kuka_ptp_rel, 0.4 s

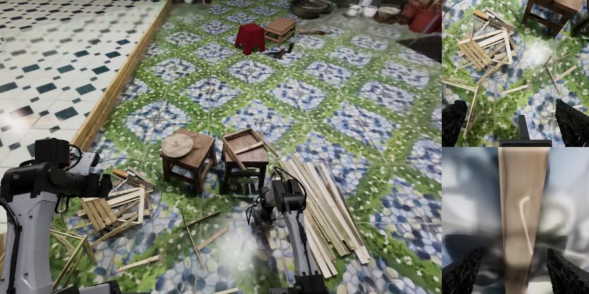R joints 3 166 92 -18 0 -12, 393 -291 14, -4 -1 -100, 25 -97 0, 70. L joints 12 77 98 -83 5 12, 278 356 599, 47 1 -88, -2 -100 -2, 94. Camera -86 -13 1187, 67 -4 -74, -3 -100 2

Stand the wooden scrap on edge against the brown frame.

R: PTP_REL {A1 0.20, A2 -0.24, A3 -0.62, A4 0.54, A5 0.16, A6 0.19}
R: GRIP(69.6)
